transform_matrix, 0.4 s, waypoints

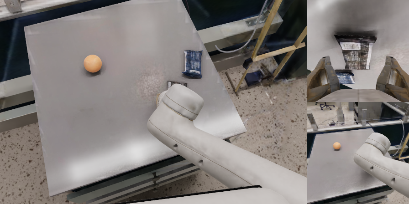R 461 -96 32, 48 -13 -86, 26 97 0, 92. Camera 154 4 740, 40 -4 -91, -12 -99 -1
matrix: -0.835 0.262 0.485 0.461 0.224 0.965 -0.135 -0.096 -0.503 -0.004 -0.864 0.032; gripper: 0.092

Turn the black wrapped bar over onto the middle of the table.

matrix: -0.836 0.263 0.482 0.480 0.226 0.965 -0.134 -0.103 -0.501 -0.003 -0.866 0.007
